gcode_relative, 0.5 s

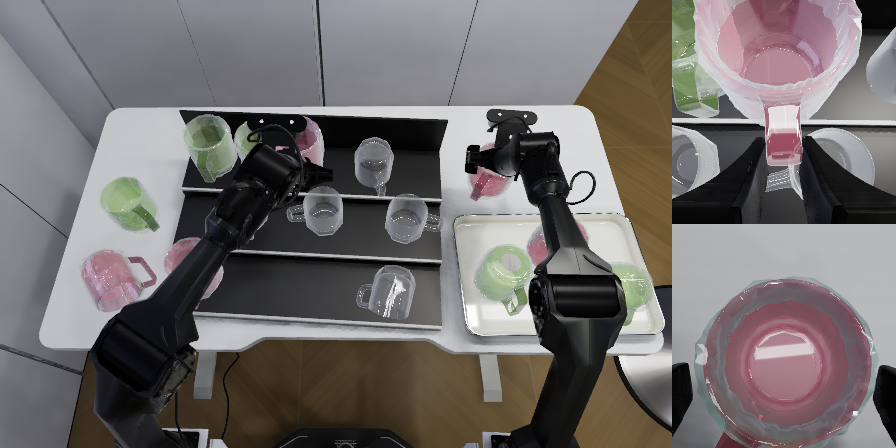R 538 -309 100, 48 -6 -87, -11 -99 1, 99. L 437 89 217, 56 -2 -83, -4 -100 0, 18. Camera -7 -7 881, 46 3 -89, 2 -100 -2

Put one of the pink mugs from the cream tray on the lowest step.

T1 G91 G1 X8.5 Y-1.4 Z-16.2 A0.0 B0.0 C0.0 S59.2
T2 G91 G1 X-67.7 Y16.4 Z8.0 A0.0 B0.1 C0.2 S0.0
